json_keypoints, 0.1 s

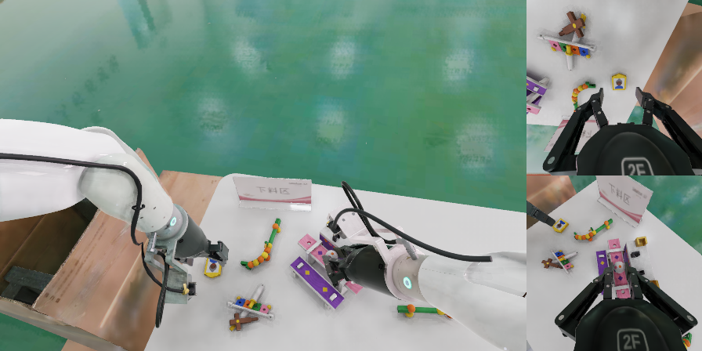R 523 55 99, 39 45 -80, 75 -66 -1, 25. L 460 325 66, 16 4 -99, -23 97 0, 69. Camera 226 41 719, 59 27 -76, 29 -95 -12
{"right": {"points": [476.3, 0.9, 195.0, 506.2, 70.1, 98.9, 539.7, 40.3, 98.3]}, "left": {"points": [440.6, 320.0, 184.8, 449.5, 368.1, 66.5, 470.4, 281.1, 66.5]}}

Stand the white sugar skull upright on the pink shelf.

{"right": {"points": [477.5, 1.3, 193.4, 514.6, 64.1, 97.2, 533.0, 47.6, 96.8]}, "left": {"points": [440.5, 319.9, 184.8, 449.4, 368.2, 66.4, 470.4, 280.9, 66.5]}}
